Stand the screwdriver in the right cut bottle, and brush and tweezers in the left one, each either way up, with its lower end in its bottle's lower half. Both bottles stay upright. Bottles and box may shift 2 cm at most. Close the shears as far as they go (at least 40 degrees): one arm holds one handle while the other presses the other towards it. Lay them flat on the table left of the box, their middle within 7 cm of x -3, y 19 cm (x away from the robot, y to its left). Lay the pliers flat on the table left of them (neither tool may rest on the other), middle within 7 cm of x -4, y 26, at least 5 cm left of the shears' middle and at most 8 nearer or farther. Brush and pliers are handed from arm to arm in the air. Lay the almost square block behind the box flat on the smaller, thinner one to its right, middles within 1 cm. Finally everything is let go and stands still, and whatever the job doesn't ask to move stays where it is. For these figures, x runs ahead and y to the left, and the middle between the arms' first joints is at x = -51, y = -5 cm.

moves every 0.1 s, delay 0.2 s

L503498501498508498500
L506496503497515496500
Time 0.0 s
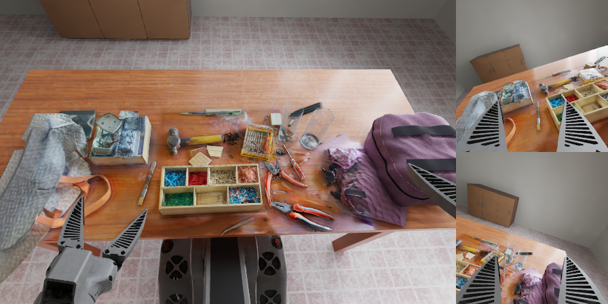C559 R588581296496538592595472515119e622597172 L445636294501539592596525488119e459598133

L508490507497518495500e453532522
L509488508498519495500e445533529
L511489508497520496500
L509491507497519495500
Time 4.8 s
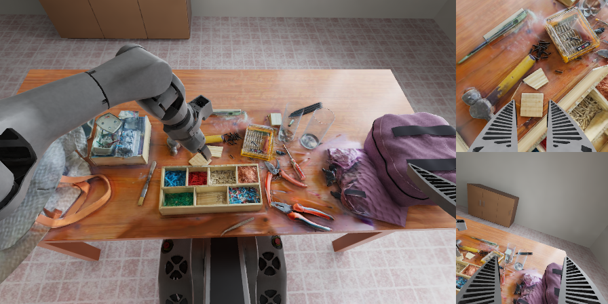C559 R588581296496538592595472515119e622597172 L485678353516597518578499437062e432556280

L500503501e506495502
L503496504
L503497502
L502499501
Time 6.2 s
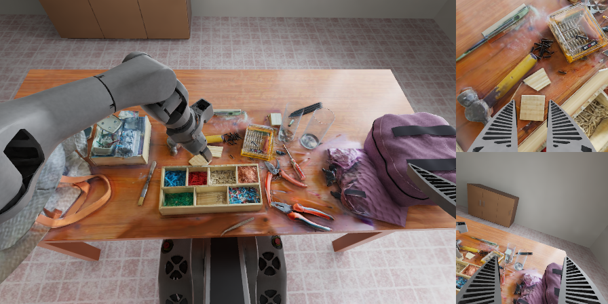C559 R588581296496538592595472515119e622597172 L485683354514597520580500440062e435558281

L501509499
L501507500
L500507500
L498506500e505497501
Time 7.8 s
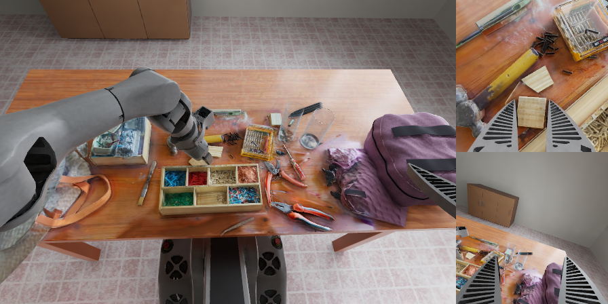C559 R588581296496538592595472515119e622597172 L486690354514597520582500442057e438560281

L499501500500500500488
L499501500500500500488
L499501499500500500494
L499501499500500501494
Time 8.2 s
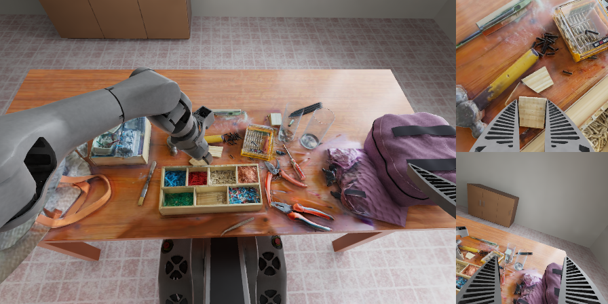C559 R588581296496538592595472515119e622597172 L486690354515597520582500442053e438560281

L499501499500500501494
L499501500500500500504
hold
hold
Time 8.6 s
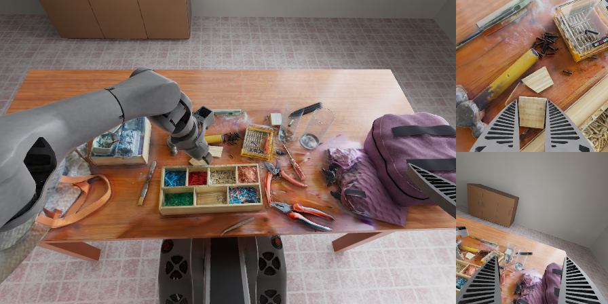C559 R588581296496538592595472515119e622597172 L486690354514597520582500442053e438560281

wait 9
L501488501500498500500
L503475503500495500500
L509479507501489500500
L512491511501484500500
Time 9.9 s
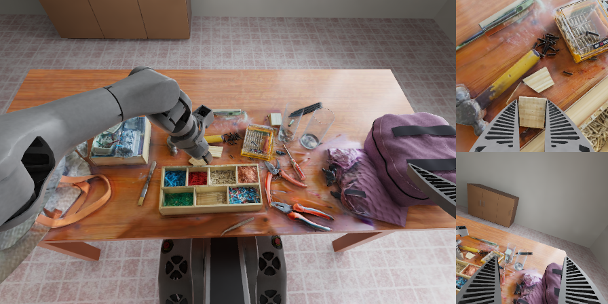C559 R588581296496538592595472515119e622597172 L486686354514597521584500445053e438560281

L515500511501481499500
L517500512502481499500
L517500512502481499500
L516500511502483499500
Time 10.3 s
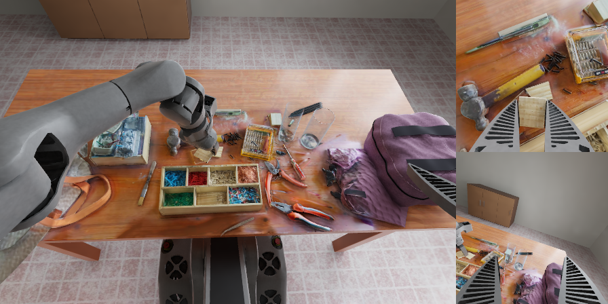C559 R588581296496538592595472515119e622597172 L491683359507596526595501468053e442562282

L512500507501489499500
L509504504500493499500
L506506504500494499500
L506507503500495499500
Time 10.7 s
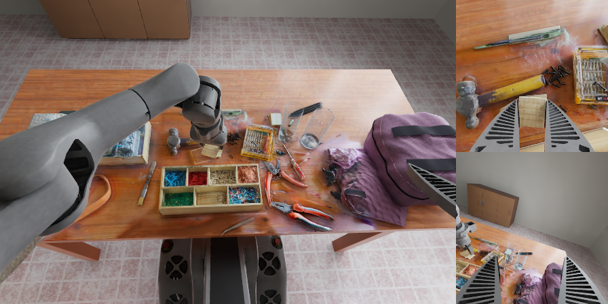C559 R588581296496538592595472515119e622597172 L494683363503596528599502485053e447565282

L506505502500496499500
L505504501501497499500
L504503501
L503503500e505498500
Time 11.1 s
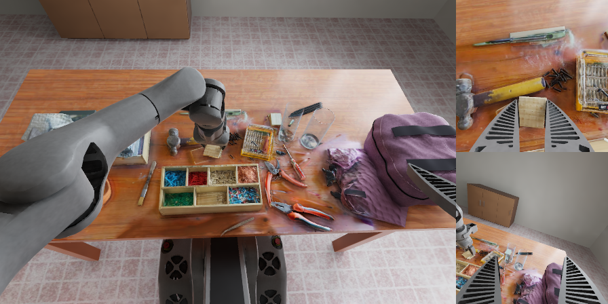C559 R588581296496538592595472515119e622597172 L496686364501596529599502490053e451566282

L502503501e507497500
L503499504
L503500502
L501501501
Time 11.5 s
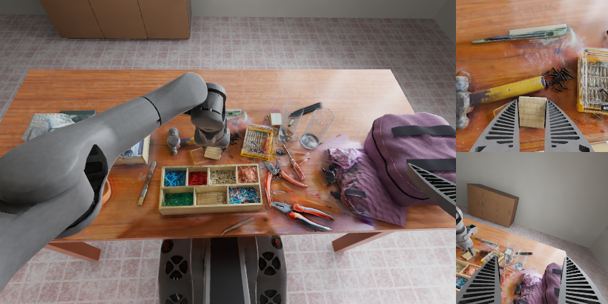C559 R588581296496538592595472515119e622597172 L496688364502596529600501491053e451566282

L501501501500500499514
L501500501500500500509
L499500502500500500506
hold
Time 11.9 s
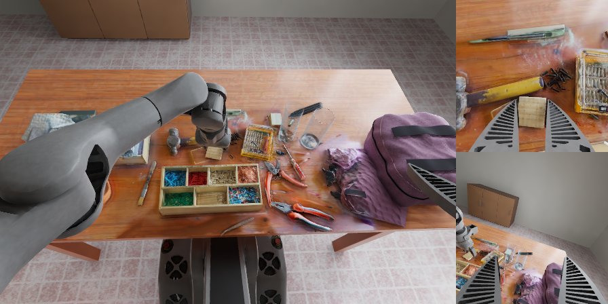C559 R588581296496538592595472515119e622597172 L497688364502596529600500491061e452566282

hold
hold
hold
hold
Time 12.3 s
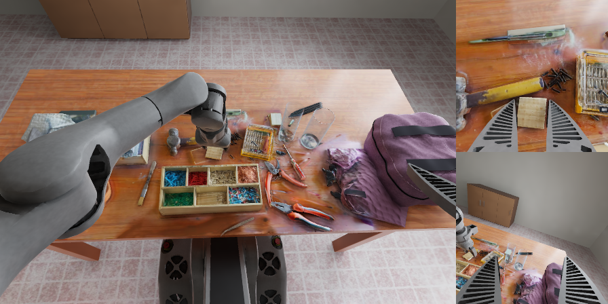C559 R588581296496538592595472515119e622597172 L497688364502596529600500491061e450565282

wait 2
L500476498
L500453496
L489448489
L475456481499500500500
L467475480
L468490481499500499500e460485491
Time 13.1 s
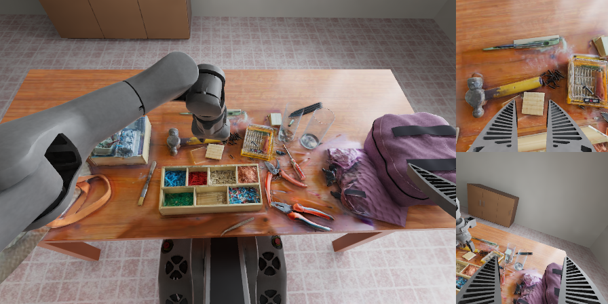C559 R588581296496538592595472515119e622597172 L492671358502596528599501490061e438560281

L467496480
L480494489
L479498487499500500500
L475499482e477485490
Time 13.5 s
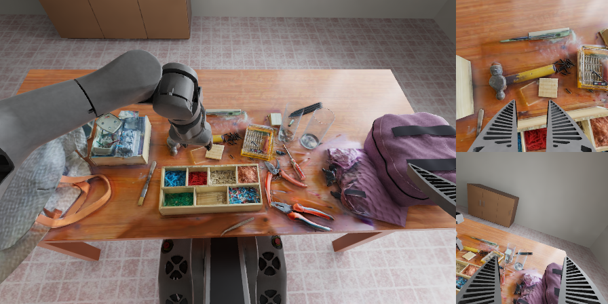C559 R588581296496538592595472515119e622597172 L481668351502596527599501489061e423555277

L470499478498500500500e473481487
L482492490
L481495488499500499494
L476499481498500499494
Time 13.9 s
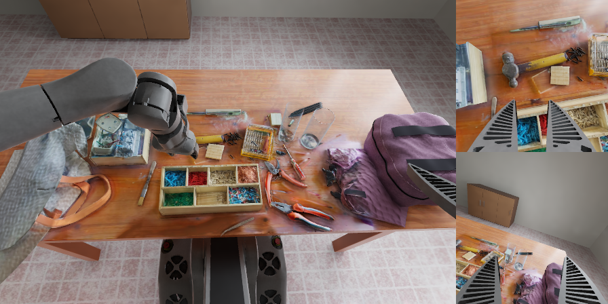C559 R588581296496538592595472515119e622597172 L471668344502597526599501488061e414552273

L470499477498500500488e475484483
L480499485499500500488e486481489
L483492491501500499488
L478494485500500498488
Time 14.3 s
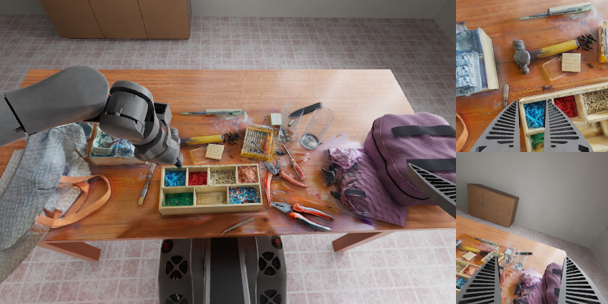C559 R588581296496538592595472515119e622597172 L462669336501597523599502487044e406549267

L469498479499500499488
L478499486499500500493e487489487
L479501486e489489488
L477497488501501500500
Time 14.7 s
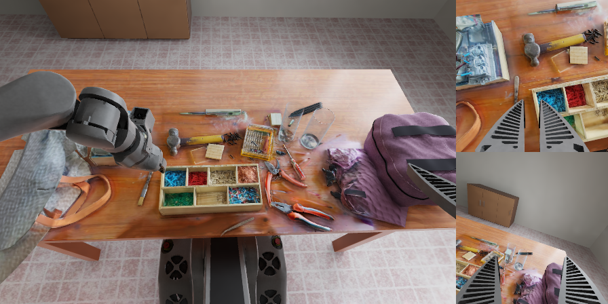C559 R588581296496538592595472515119e622597172 L452669328503598521599500487027e399545260

L474500484499501500500
L481502486
L490509493
L496515496
